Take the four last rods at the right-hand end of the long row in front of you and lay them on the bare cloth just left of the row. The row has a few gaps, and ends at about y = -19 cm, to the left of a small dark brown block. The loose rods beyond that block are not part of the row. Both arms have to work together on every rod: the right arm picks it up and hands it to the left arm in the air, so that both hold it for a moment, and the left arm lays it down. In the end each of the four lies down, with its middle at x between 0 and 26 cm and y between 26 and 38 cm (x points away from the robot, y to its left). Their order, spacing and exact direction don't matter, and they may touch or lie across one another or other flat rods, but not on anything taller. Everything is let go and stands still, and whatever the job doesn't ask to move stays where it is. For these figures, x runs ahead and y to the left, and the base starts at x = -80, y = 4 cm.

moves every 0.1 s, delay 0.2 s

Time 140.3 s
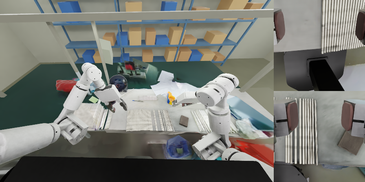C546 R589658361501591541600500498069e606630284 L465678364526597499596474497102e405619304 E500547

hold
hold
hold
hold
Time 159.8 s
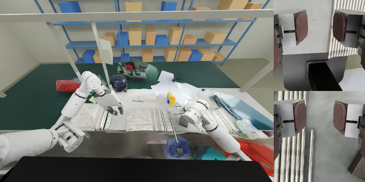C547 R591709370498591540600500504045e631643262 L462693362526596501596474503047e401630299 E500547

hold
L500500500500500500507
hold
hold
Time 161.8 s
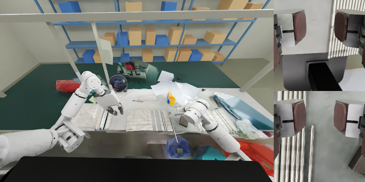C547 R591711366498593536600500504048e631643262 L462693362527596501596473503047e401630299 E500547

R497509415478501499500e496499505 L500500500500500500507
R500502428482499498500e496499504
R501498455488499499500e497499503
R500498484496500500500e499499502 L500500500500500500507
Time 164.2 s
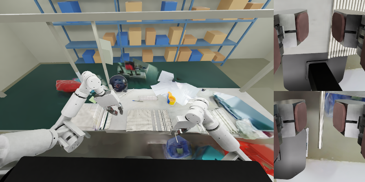C547 R588715325499600500600501503047e629643265 L462693362527596501596473503045e401630299 E500547

hold
L500500500500500500506
hold
R501501500
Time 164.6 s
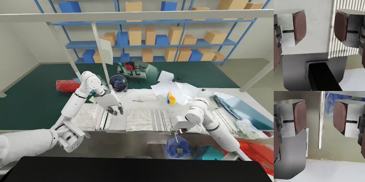C547 R588715325499600500600501503047e629643265 L462693362527596501596473503049e401630299 E500547

R500502500 L500500500500500500505
R500502500
R501502500
R501502500e493503498
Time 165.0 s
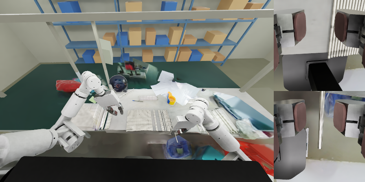C547 R588715325499600500600501502048e629643264 L462693362527596501596473503047e401630299 E500547

R500503500e491503497 L500499500500500500505
R498503499
R500502500
R501502500 L500500500500500500508
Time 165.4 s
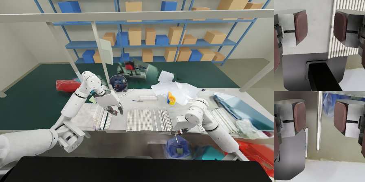C547 R589717325500600500600500502048e628644263 L462693362527596501596473503044e401630299 E500547

R501503500
R500503500499501500500e493502498
R500502500e491503498 L500500500500500500507
R498502500
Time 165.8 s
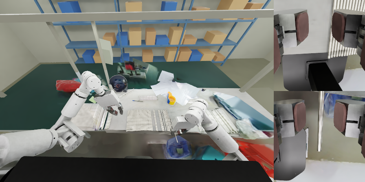C547 R589718325500600500600500502047e627644263 L462693362527596501596473503046e401630299 E500547

R500502500
R501502500 L500499500500500500506
R501502500
R500502500
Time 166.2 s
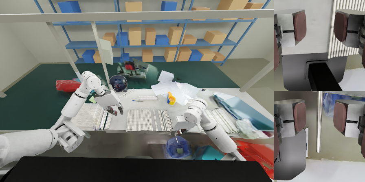C547 R589718325499600499600501501046e626645262 L462693362527596501596473503049e401630299 E500547

R500502500e493503496 L500500500500500500505
R500503500e492503495
R499503499500501500500
R500502500
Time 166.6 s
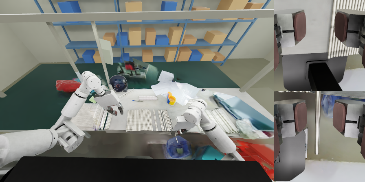C547 R590719325500600500600500501045e625645261 L462693362527596501596473503046e401630299 E500547

R500502500 L500500500500500500505
R500503500
R501503500
R501502500
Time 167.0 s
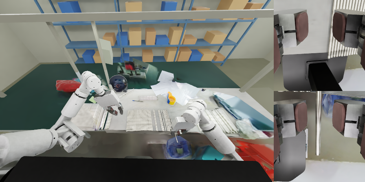C547 R589720325500600500600500501046e624646260 L462693362527596501596473503044e401630299 E500547

R500502500e493502497
R500503500e492502497
R499503499 L501500500500500500506
R500502500500501500500
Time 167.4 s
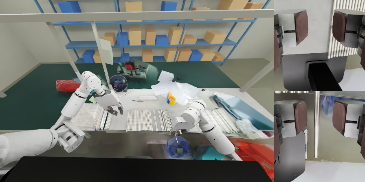C547 R590721326500600500600500500046e623646260 L462693362527596501596473503046e401630299 E500547

R500502500
R500500500 L500499500500500500507
R500500500
hold
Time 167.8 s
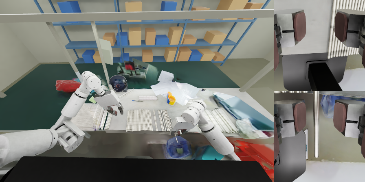C547 R590721325500600500600500499048e622646259 L462693362527596501596473503048e401630299 E500547

L500500500500500500507
R500501499
R500502499
R500502498 L500500500500500500506
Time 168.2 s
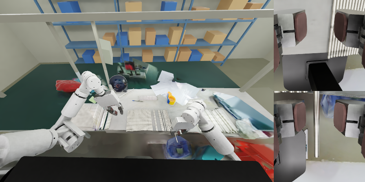C547 R590721325500600500600500499048e622647259 L462693362527596501596473503045e401630299 E500547

R500501498
R500501498
R500502499
R500502500e494502495
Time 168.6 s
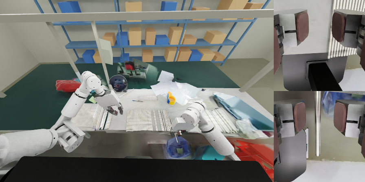C547 R590722324500600499600500499047e622647258 L462693362527596501596473503044e401630299 E500547

R500502500e493502495
R498503499
R500503499 L500500500500500500507
R501502500
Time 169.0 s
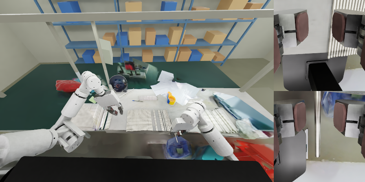C547 R590723324500600500600500499046e620647257 L462693362527596501596473503046e401630299 E500547

R500502500
R500503500 L500499500500500500506
R500503500
R500502500
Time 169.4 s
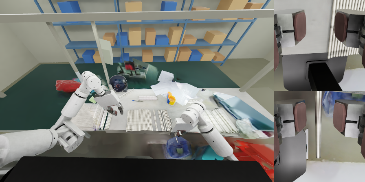C547 R589724324500600500600500499046e620647257 L462693362527596501596473503049e401630299 E500547

R500502500 L500500500500500500506
R500502500
R500503500
R500503500 L500500500500500500505
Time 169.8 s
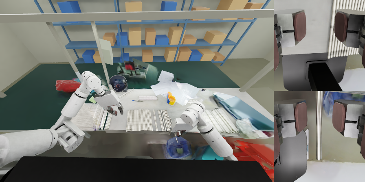C547 R589724324499600500600501499044e620648257 L462693362527596501596473503049e401630299 E500547

R501501501
R501501502
R500501502
R500500502
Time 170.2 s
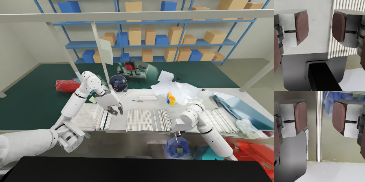C547 R589726324500600500600500499046e620648256 L462693362527596501596473503045e401630299 E500547

hold
R500500502
hold
R500500502
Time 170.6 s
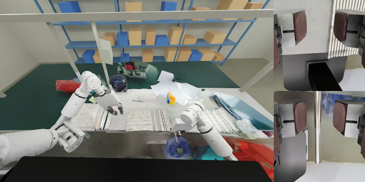C547 R590726325500600500600500499047e620647257 L462693362527596501596473503048e401630299 E500547

R500500502
R500500502
R500500502
R500500502
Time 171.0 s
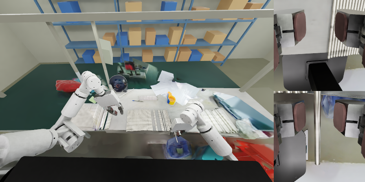C547 R590726325500600499600500499047e620647257 L462693362527596501596473503047e401630299 E500547

R500500500
hold
hold
L500499500500500500505
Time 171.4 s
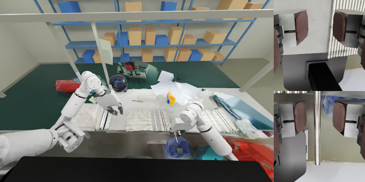C547 R590726325500600499600500499047e620647257 L462693362527596501596473503044e401630299 E500547

hold
hold
R500500501500500500492 L500500500500500500508
R500500501500500500492
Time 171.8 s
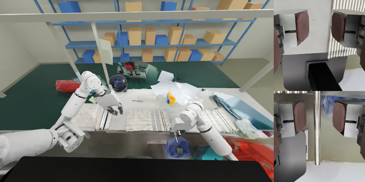C547 R590726325500600499600500499047e620647257 L462693362527596501596473503041e401630299 E500547

R500500501500500500496
R500499501500500500493 L500500500500500500506
R500500501501500500509
hold
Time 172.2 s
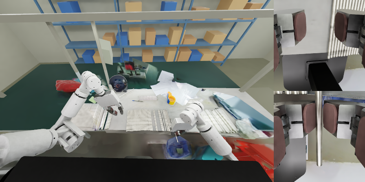C547 R590726326500600499600500499026e620647257 L462693362527596501596473503049e401630299 E500547

L500500500500500500506
hold
R500499500500500500491
R500500500500500500492
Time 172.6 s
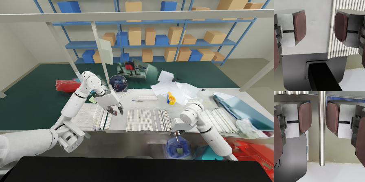C547 R589726326500600500600500499031e620647257 L462693362527596501596473503046e401630299 E500547

hold
R500499500
R500499500500500500493
R500500500500500500494 L500500500500500500505
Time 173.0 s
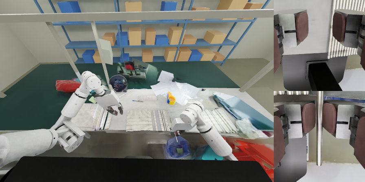C547 R589726326500600500600500499022e620647257 L462693362527596501596473503044e401630299 E500547

R500500500500500500507
R500500499
R500500498 L499499500500500500506
R500500498 L500499500
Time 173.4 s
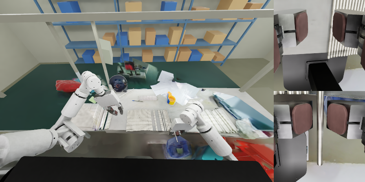C547 R589726326500600500600500499017e620647257 L462693362527596501596473503046e401630299 E500547

hold
L500500500500500500506
hold
hold
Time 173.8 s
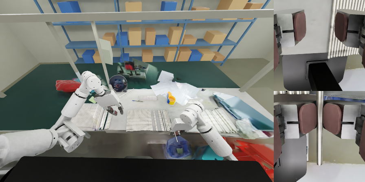C547 R589726326500600500600500499016e620647257 L462693362527596501596473503050e401630299 E500547

L500500500500500500507
hold
hold
L500500500500500500506
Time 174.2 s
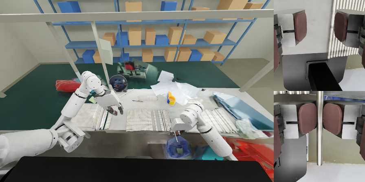C547 R589726326500600500600500499016e620647257 L462693362527596501596473503045e401630299 E500547

hold
hold
L500499500500500500506
hold
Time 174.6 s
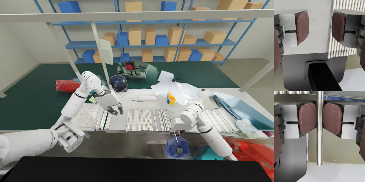C547 R589726326500600500600500499016e620647257 L462693362527596501596473503045e401630299 E500547

R500498499
R500497498 L500500500500500500505
R500494498
R500492498
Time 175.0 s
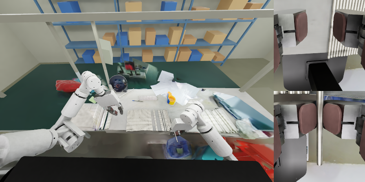C547 R589726325500600500600500499016e620647257 L462693362527596501596473503047e401630299 E500547

R500484501
R500476503 L500500500500500500505
R499469510
R499465515
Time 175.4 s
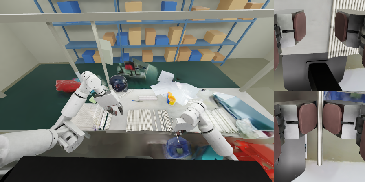C547 R590721324500600500600500499016e620647259 L462693362527596501596473503047e401630299 E500547

R499467519 L500500500500500500506
R498470520
R499483512e490493517
R499495505 L500500500500500500508
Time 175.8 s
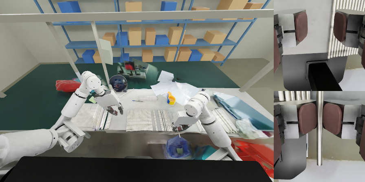C547 R590708330500600500600500499016e617644268 L462693362527596501596473503044e401630299 E500547

hold
hold
L500500500500500500507
hold
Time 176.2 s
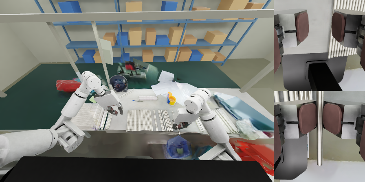C547 R590705333500600500600500499016e615643272 L462693362527596501596473503046e401630299 E500547

R493501503499499501500e498498504
R472504510500498504500e493497507 L500499500500500500505
R444508518501496508500e487495510
R419511522501494511500e481493514
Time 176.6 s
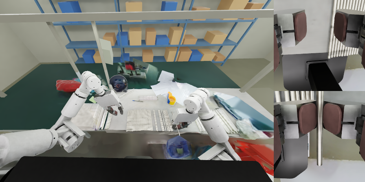C547 R587706333498600500600502500016e614642273 L462693362527596501596473503048e401630299 E500547

R400511523501494513500e476490518
R385509519500495515500e472488519 L500500500500500500505
R376507514499496516500e469486520
R375502509498497516500e468483520
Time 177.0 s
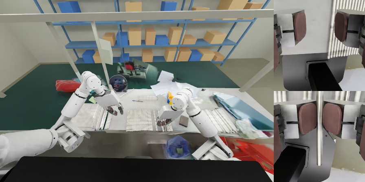C547 R551710343481598501598519507016e606639278 L462693362527596501596473503047e401630299 E500547

R380498505498499516500e468482519 L500500500500500500507
R389495503498501515500e470482516
R403495501498502513500e471482514
R419493502498503511500e474483512 L500500500500500500507
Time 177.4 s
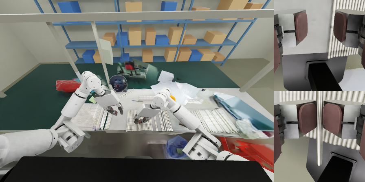C547 R499711347457590498590543509016e594633286 L462693362527596501596473503044e401630299 E500547

R437493504498503508500e478484509
R455494504499503506500e482487507
R474497503500502503500e490493503 L500499500500500500506
R491500501e496496502
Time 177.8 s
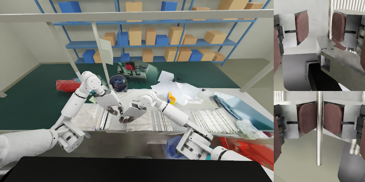C547 R467708349444583498583556504016e584627291 L462693362527596501596473503045e401630299 E500547

hold
L499500500500500500505
hold
hold
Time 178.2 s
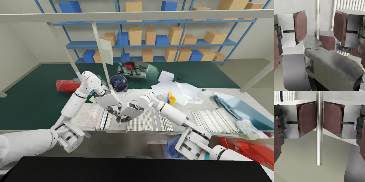C547 R463708350443582499582557503016e582625292 L462693362527596501596473503048e401630299 E500547

hold
L500500500500500500506
hold
hold
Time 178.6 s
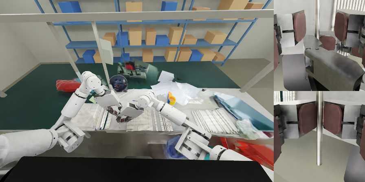C547 R463708350443582499582557503016e582625292 L462693362527596501596473503050e401630299 E500547

L500500500500500500506
hold
hold
L500500500500500500507
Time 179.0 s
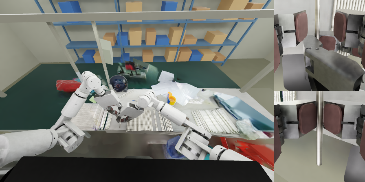C547 R463708350443582499582557503016e582625292 L462693362527596501596473503044e401630299 E500547

hold
hold
L500500500500500500507
hold
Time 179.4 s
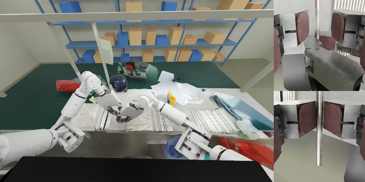C547 R463708350443582499582557503016e582625292 L462693362527596501596473503045e401630299 E500547

hold
L500499500500500500506
hold
hold
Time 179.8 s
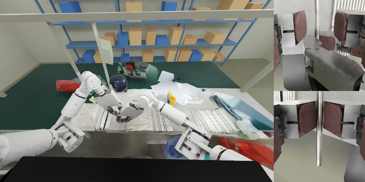C547 R463708350443582499582557503016e582625292 L462693362527596501596473503048e401630299 E500547

L500500500500500500506
hold
hold
hold
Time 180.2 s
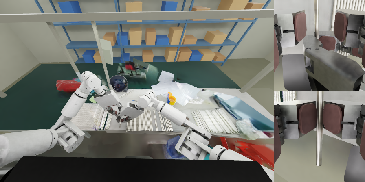C547 R463708350443582499582557503016e582625292 L462693362527596501596473503046e401630299 E500547

hold
hold
hold
L500500500500500500507
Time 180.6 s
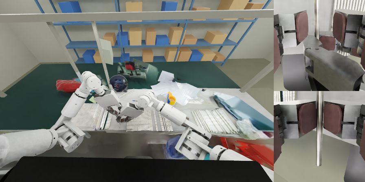C547 R463708350443582499582557503016e582625292 L462693362527596501596473503043e401630299 E500547

L501506500
L502512500
L501514499500499500506
L501514499
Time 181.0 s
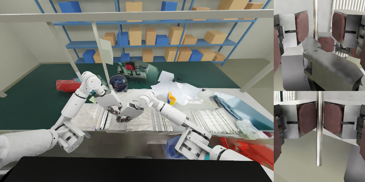C547 R463708350443582499582557503016e582625292 L463694363527596501596473503046e401630298 E500547

L502515499
L502515499499500500506
L501511498
L501509499
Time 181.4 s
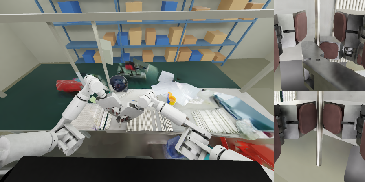C547 R463708350443582499582557503016e582625292 L463699363527596502596473504047e401632296 E500547

L502510500
L502511500
L502510500
L502508499
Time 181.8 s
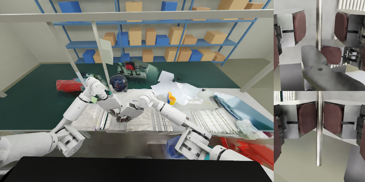C547 R463708350443582499582557503016e582625292 L464705362527596501596473504048e401633295 E500547

L502507499500500501507
L502507499
L501506500
L501505500500500500506
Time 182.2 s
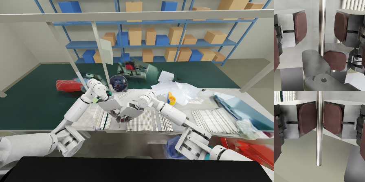C547 R463708350443582499582557503016e582625292 L464708362526597501596474504045e401634294 E500547

L501505500500500500481
L501505500500500500480
L501504500
L502503499500500500507
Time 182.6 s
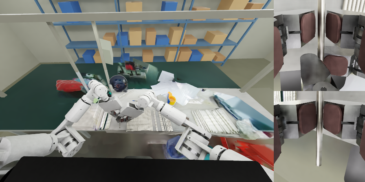C547 R463708350443582499582557503016e582625292 L465710363526597501596474504022e401634294 E500547

L501502499
L500501500500500500494
hold
L500498500500500500508
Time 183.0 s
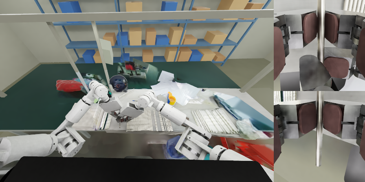C547 R463708350443582499582557503016e582625292 L465712362526597501596474504019e401634293 E500547

L499497500
L498494500
L498492500
L499494500
